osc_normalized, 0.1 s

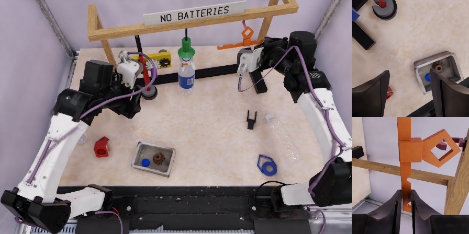R 451 -243 353, 86 39 -34, 34 6 94, 12. L 276 186 279, 58 -39 -71, -56 -83 0, 55. Camera -157 16 960, 49 4 -87, 1 -100 -4

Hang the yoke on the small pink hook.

[0.000, 0.000, 0.000, 0.000, 0.000, 0.000, 1.00, 0.000, 0.000, 0.000, 0.000, 0.000, 0.000, -0.25]
